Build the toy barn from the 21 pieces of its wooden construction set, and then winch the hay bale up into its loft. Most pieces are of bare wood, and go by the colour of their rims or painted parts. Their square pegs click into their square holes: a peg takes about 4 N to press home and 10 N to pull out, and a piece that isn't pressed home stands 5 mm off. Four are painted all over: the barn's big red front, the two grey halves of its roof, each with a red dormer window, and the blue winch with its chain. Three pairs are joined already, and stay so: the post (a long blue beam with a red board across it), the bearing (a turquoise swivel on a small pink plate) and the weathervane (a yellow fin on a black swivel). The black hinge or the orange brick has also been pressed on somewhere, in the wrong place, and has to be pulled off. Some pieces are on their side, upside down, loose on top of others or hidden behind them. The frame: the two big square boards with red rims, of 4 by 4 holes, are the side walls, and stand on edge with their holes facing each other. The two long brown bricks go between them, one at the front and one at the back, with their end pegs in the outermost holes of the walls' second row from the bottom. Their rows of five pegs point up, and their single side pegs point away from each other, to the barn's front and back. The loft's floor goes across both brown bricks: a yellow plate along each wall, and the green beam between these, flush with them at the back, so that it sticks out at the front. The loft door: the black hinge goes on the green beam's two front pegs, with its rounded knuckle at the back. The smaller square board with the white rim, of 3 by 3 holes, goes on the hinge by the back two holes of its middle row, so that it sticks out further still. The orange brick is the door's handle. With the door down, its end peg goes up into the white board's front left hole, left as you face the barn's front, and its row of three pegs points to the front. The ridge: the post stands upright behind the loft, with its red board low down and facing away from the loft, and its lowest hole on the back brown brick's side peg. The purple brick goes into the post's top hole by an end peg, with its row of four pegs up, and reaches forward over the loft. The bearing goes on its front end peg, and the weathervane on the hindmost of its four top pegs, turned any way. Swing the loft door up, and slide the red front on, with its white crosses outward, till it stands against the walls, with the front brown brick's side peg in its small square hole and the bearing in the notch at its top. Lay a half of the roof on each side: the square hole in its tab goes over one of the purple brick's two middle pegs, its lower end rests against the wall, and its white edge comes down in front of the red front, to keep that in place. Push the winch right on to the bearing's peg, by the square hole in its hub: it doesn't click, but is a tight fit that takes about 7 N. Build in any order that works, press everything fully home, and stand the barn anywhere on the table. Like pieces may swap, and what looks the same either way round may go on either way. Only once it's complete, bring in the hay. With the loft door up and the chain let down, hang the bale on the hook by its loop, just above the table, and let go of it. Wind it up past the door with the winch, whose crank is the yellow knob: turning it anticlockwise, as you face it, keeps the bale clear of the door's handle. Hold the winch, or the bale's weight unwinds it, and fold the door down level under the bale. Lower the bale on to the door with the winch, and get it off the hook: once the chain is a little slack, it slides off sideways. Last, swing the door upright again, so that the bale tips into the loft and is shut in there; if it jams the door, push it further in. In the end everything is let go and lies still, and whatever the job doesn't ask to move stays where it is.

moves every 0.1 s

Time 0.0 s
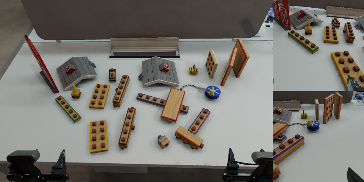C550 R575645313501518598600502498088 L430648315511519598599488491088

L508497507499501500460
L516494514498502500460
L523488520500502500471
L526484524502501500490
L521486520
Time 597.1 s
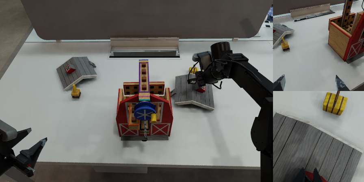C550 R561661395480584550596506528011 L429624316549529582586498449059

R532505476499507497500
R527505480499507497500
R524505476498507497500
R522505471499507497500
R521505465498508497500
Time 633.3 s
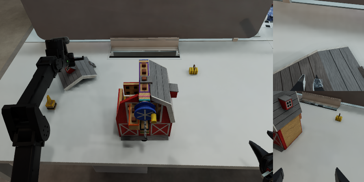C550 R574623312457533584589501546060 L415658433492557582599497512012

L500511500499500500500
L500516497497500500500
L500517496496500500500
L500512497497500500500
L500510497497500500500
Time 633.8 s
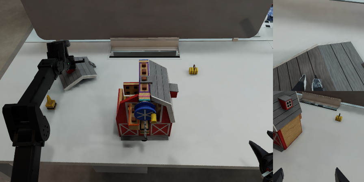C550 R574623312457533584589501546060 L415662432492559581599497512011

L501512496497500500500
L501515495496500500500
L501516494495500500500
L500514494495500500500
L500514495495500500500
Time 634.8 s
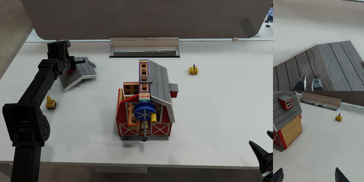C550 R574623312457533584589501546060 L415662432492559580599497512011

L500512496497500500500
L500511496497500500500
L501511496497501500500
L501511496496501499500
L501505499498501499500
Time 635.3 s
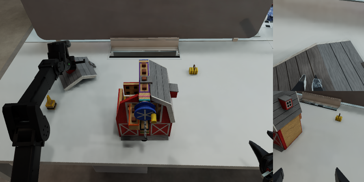C550 R574623312457533584589501546060 L415662432491559580599498512011

L501500501500500500500
L502501498499500499500
L503502495497501499500
L506503488493501499500
L508503481489501498500
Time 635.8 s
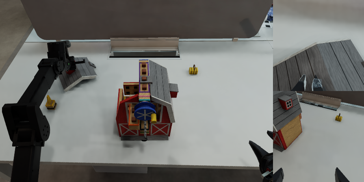C550 R574623312457533584589501546060 L415662430491562578599498513011

L510504474487500498500
L515504469487500498500
L519504464485501497500
L521504462484501496500
L515503474489501497500
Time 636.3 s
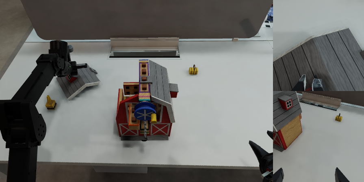C550 R574623312457533584589501546060 L420663416492576564599499514011

L515503473489501497500
L517503467487501497500
L517503470488501497500
L518503470493501497500
L518503466497501498500
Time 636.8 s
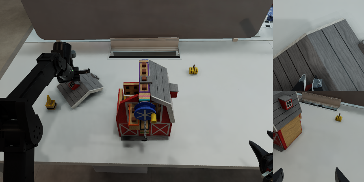C550 R574623312457533584589501546060 L425663403493584554599499515011

L517502473
L518502474
L519502469
L516501476499502497500
L515501480499501497500
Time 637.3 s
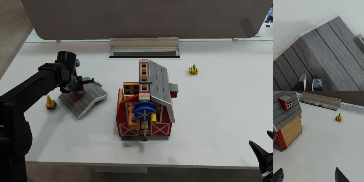C550 R574623312457533584589501546060 L431664391493584554599499514011

L515501476
L517501474
L515501478
L511500485
L509500489
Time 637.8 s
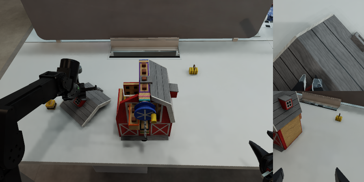C550 R574623312457533584589501546060 L435664382493584553599499514011

L507494497501502498500
L505489503502502498500
L506478500502502498500
L507466497503501499500
L511457488505501499500
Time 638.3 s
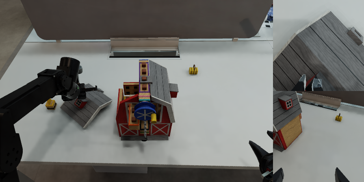C550 R574623312457533584589501546060 L437659378494586551599499513011

L514453482506500499500
L509468489505500499500
L503484499504499499500
L499492504503499499500
L499490505504499499500
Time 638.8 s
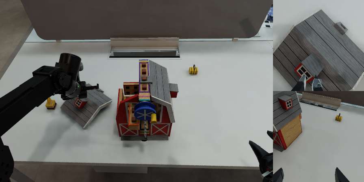C550 R574623312457533584589501546060 L440652373495585552599498512011

L500490506504499499500
L500490507505500499500
L500490506504500499500
L500492505503500499500
L501495503
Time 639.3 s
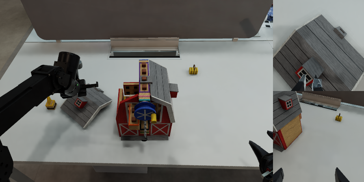C550 R574623312457533584589501546060 L440650374495584554599497512011

L501497501
L501498501
hold
hold
hold
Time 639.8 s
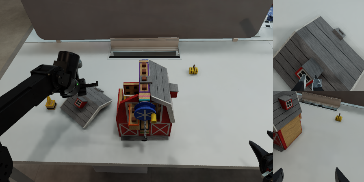C550 R574623312457533584589501546060 L440649374496584555599497512011

L501500504496506503540
L501500509492512506540
L500504507488516507536
L498509502485517507517
L498510499485518506506
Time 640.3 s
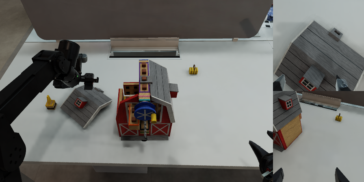C550 R574623312457533584589501546060 L440647379499589546600504493061

L498509498485518506500
L498510496485519505500
L498510493485519504500
L498510491486519503500
L498510489486519503500
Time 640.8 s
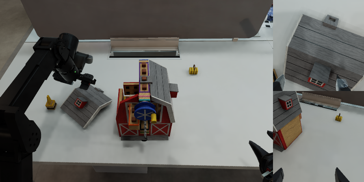C550 R574623312457533584589501546060 L439649380504596529593507464061

L498511487486519502500
L497512485485519501500
L498513486488515500500
L499513486490511499500
L501511490493508499500
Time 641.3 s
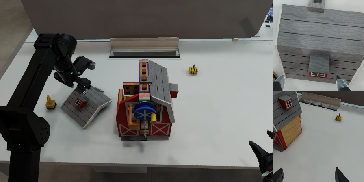C550 R574623312457533584589501546060 L438652376508599514582501443061

L501511491494507499500
L500512491494507499500
L500512491494507499500
L500509493495504499500
L501507494496502500500
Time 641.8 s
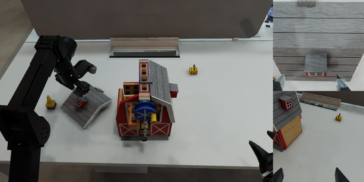C550 R574623312457533584589501546060 L438654374510599510577499437061

L501505495496501500500
L500504495497500500500
L500505494496500500500
L501504495
L501502497
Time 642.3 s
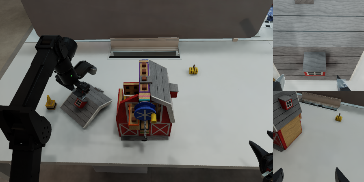C550 R574623312457533584589501546060 L438655374510599508577497437061

L501503498
L500502499
hold
hold
hold
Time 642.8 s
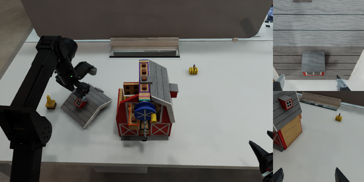C550 R574623312457533584589501546060 L438655373510599506577497437061

hold
L501508500
L501515500501501499500
L501514503
L501502506504501499500
L501500505503500500500
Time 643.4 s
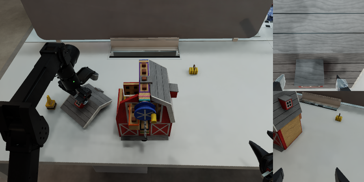C550 R574623312457533584589501546060 L438662373510599505577495436061

L501503502
L500505502
L500503503
L500502503
L500502502
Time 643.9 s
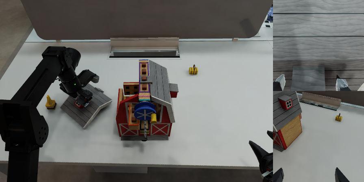C550 R574623312457533584589501546060 L438666372510599504577495436061

L500501502
L500498503
L499496503
L499496503
L500496503
L500496503
L499496503
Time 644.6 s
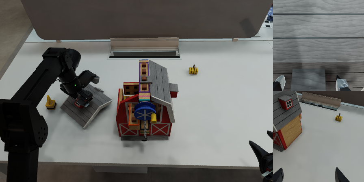C550 R574623312457533584589501546060 L438667373510599505577495436061

L499497501
L499498500
hold
hold
hold
